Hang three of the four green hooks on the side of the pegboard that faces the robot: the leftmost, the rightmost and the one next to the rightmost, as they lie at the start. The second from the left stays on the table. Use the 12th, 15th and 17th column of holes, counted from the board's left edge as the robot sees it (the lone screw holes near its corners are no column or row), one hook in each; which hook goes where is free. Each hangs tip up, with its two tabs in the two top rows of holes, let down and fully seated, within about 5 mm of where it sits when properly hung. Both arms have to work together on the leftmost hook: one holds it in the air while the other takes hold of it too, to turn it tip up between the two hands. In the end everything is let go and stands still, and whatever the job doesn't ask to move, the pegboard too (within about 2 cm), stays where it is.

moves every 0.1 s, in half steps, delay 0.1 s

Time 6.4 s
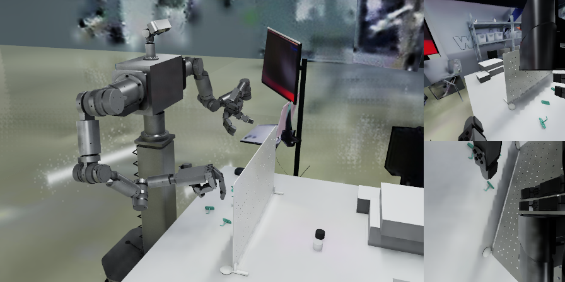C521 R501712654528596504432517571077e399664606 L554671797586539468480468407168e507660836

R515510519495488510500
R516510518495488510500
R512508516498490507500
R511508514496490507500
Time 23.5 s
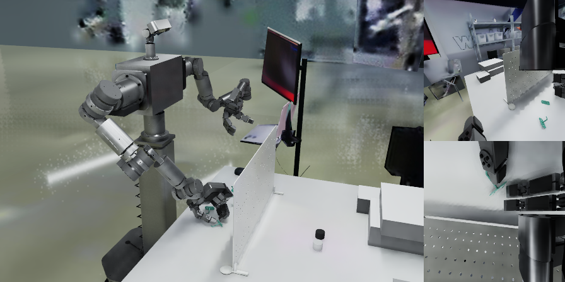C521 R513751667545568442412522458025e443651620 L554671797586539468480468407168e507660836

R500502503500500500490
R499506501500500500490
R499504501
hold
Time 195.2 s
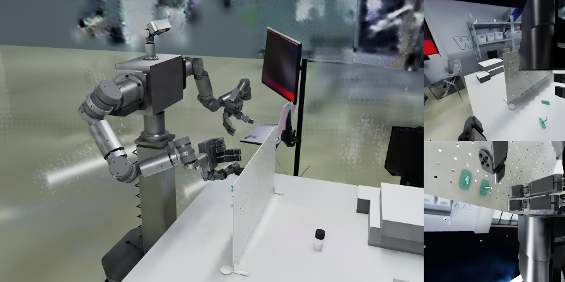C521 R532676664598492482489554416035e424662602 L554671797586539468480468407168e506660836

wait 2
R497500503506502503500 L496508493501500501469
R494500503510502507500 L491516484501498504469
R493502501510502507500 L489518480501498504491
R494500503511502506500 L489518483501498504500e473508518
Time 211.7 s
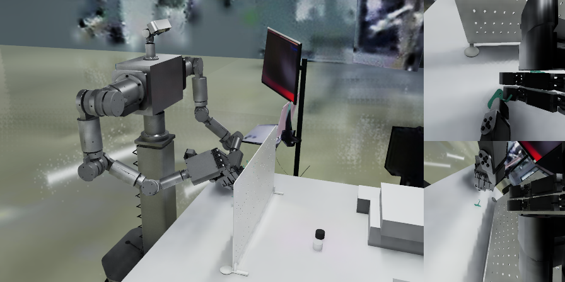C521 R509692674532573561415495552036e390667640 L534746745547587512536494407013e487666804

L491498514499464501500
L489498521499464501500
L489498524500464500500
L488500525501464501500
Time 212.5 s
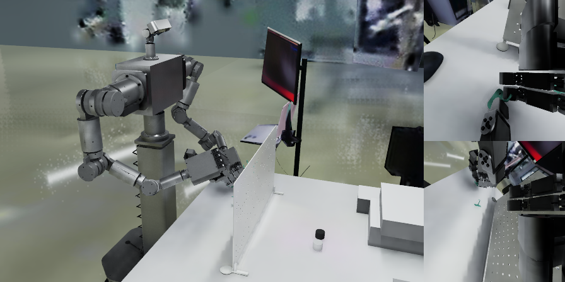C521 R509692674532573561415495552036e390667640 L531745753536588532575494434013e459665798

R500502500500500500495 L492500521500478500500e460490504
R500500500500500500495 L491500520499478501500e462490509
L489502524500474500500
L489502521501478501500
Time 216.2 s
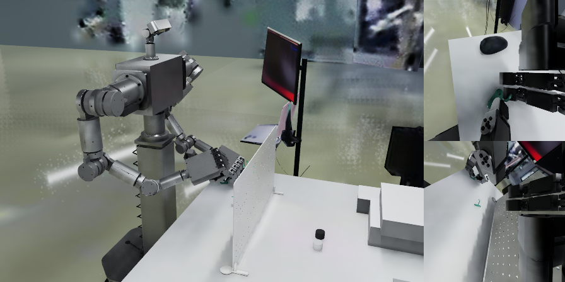C521 R509692674532573561414495552032e390667640 L526749770503588548600494506013e438655797

L500500500500500500510
hold
hold
hold
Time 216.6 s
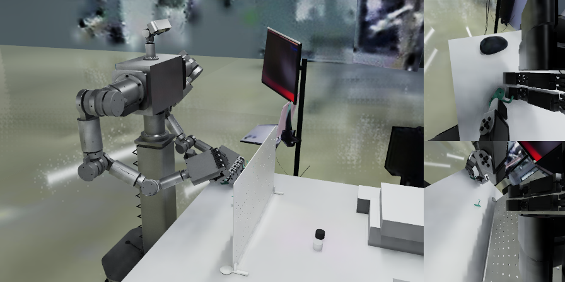C521 R509692674532573561414495552032e390667640 L526749770503588548600494506023e438655797

hold
L500500500500500500515
L500502500500500500515
L500500500500500500505
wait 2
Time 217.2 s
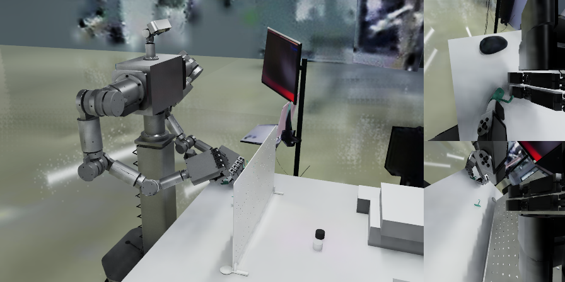C521 R509692674532573561414495552032e390667640 L526749770503588548600493505038e438655798

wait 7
L497494494501506499500
L498486489501512499500
L499484487500520506500
L502482487498526513500
L505486490497532514500e535536631
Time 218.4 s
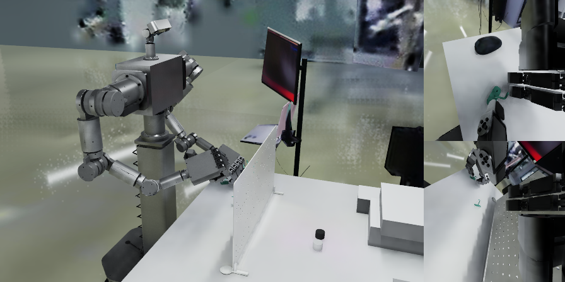C521 R509692674532573561414495552032e390667640 L525746767504588546600499492038e440658809

L506490495497534514500e569536647
L504494499500534514500
L504496499500534514500
L506500500498536516500
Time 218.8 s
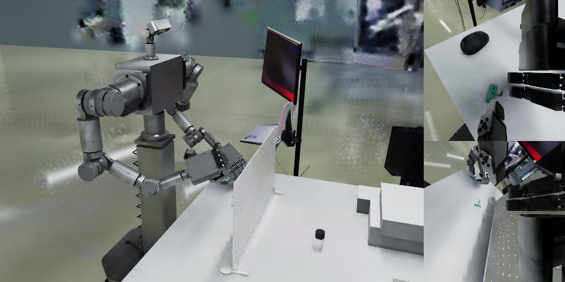C521 R509692674532573561414495552032e390667640 L525745765504591542594511468038e456663835

L507502502497536514500
L506502503497534514500
L504500502498532516500
L507502502498532516500
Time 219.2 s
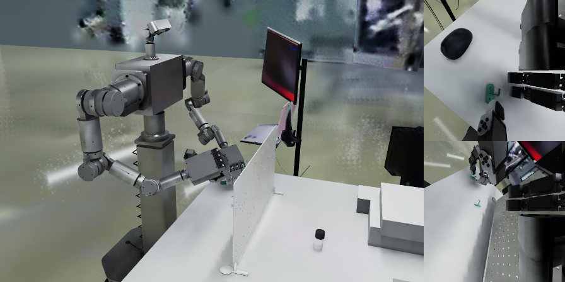C521 R509692674532573561414495552032e390667640 L524745764502592538581521445038e480661847

L507504502498532516500
L504504502498532516500
L506504500497532514500
L506504500497524511500
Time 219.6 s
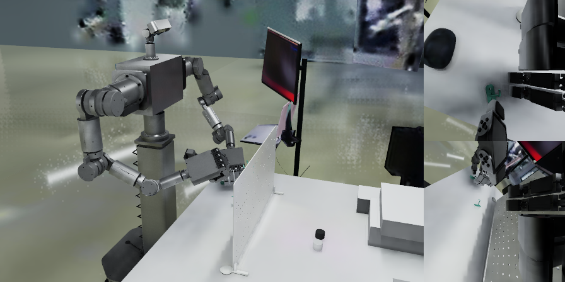C521 R509692674532573561414495552032e390667640 L524746765500593536565527429038e495658845

L504504502498514510500
L501504501498512507500
L501504499498512504500
L501504499498508504500
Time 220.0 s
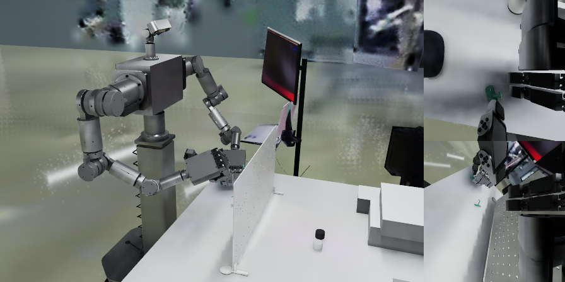C521 R509692674532573561414495552032e390667640 L524747765498594534552530420038e503657838

L501502501
L501504501
L499504501
L499504501501502501500
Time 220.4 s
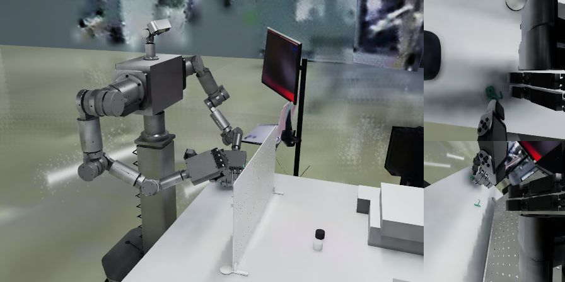C521 R509692674532573561414495552032e390667640 L524748765497594534551531419038e505657835

L500504503
L501504501
L500504503
L499504501
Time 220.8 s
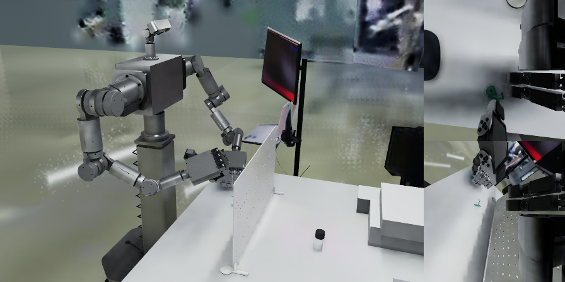C521 R509692674532573561414495552032e390667640 L524749766497594535550531419038e505657834

hold
hold
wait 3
L501500501500502500493
L503502503500502500493
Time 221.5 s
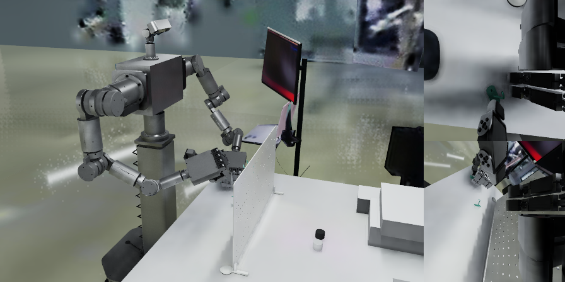C521 R509692674532573561414495552032e390667640 L524749766497594535549531419035e505657833

L504502504
L504502504
L503502503
hold
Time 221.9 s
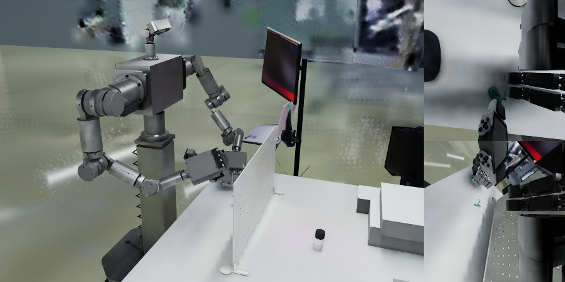C521 R509692674532573561414495552032e390667640 L524750767497594535549531419033e505657833

L500500503500500500490
L501500501500500500490
hold
hold
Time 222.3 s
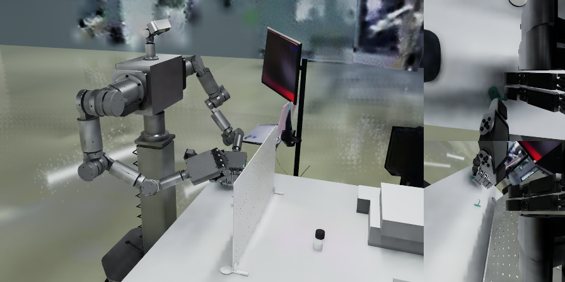C521 R509692674532573561414495552032e390667640 L525750767497594535549532419023e506657832

hold
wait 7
L500500500499500501490
L500500500500500500490
hold
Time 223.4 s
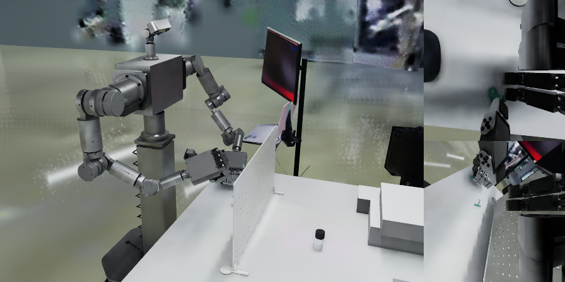C521 R509692674532573561414495552032e390667640 L525750767498594535549531419011e506657832

hold
hold
hold
hold
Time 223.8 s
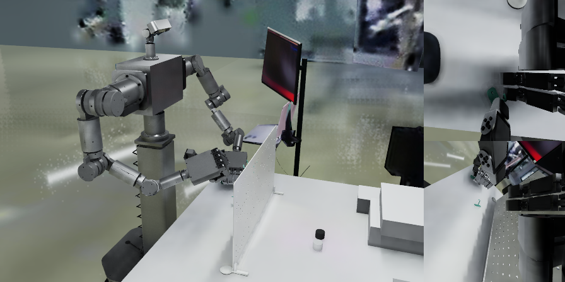C521 R509692674532573561414495552032e390667640 L525749766498594534549531419012e506657833

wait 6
L500490500
L499480501
L499478501
L499478501
L501486501
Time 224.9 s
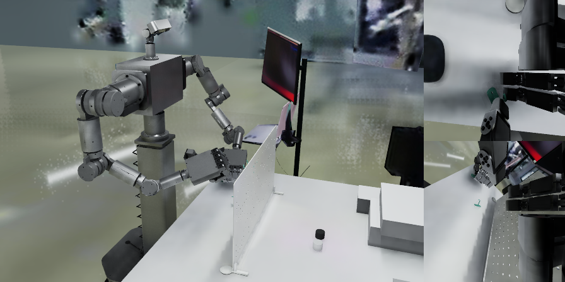C521 R509692674532573561414495552032e390667640 L525745766498594535549531419012e506656837

L501496501
hold
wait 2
L501488499499506496500
L503476494499512490500
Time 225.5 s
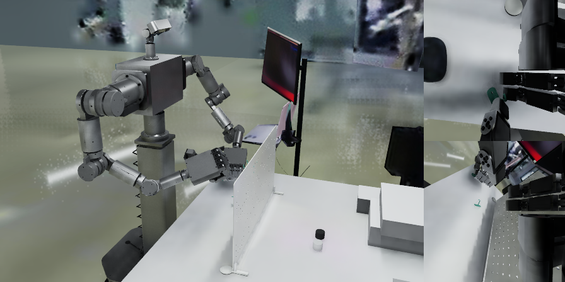C521 R509692674532573561414495552032e390667640 L525744766499594534548531418012e506655838

L503472494500514486500
L503476497500514486500
L502476496499514487500
L500474492499514487500
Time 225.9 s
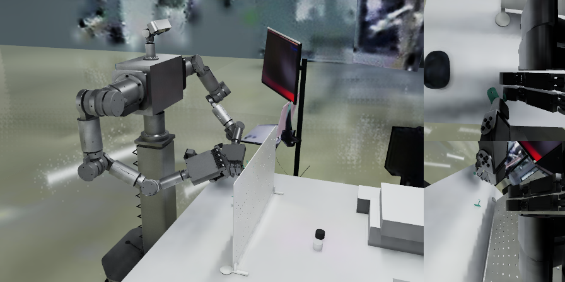C521 R509692674532573561414495552032e390667640 L525739765510594533543526413012e507653842

L500474489500514486500
L500478492499512487500
L499480490499512487500
L499478487499514487500
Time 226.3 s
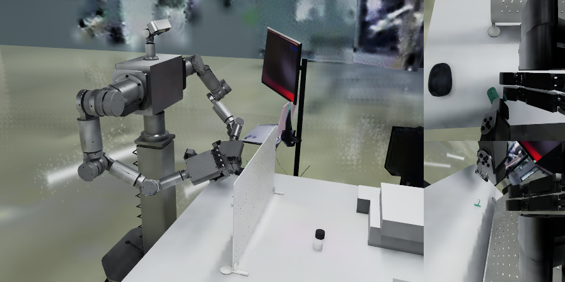C521 R509692674532573561414495552032e390667640 L525733763524592531536521409012e509650845

L498476483499516487500
L500480486499512487500
L499480484499512487500
L495480483499514487500
